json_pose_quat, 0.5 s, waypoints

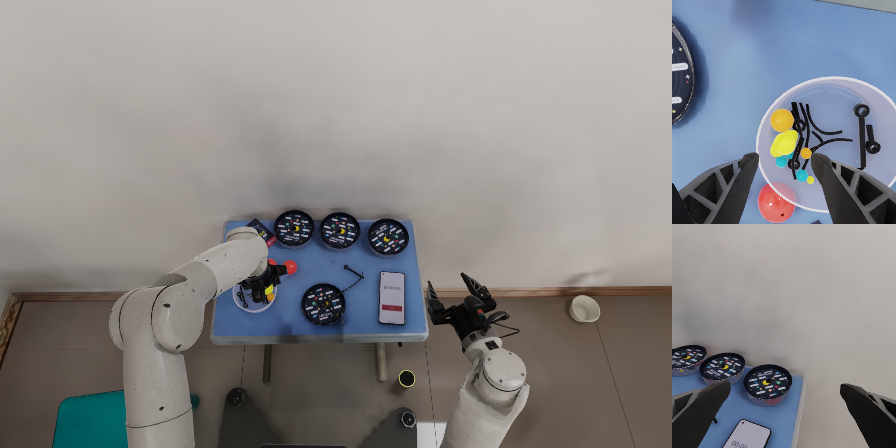R 453 -302 245, 93 27 -27, 28 -96 1, 82. L 508 150 66, 8 -5 -100, -21 98 -6, 41. Camera 59 -31 1197, 50 -1 -87, 2 -100 2
{"right": {"position": [0.453, -0.302, 0.245], "rotation": [0.081, -0.789, -0.115, -0.599], "gripper": 0.082}, "left": {"position": [0.508, 0.150, 0.066], "rotation": [0.035, -0.104, 0.994, -0.028], "gripper": 0.041}}

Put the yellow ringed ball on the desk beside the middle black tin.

{"left": {"position": [0.510, 0.148, 0.023], "gripper": 0.028}}
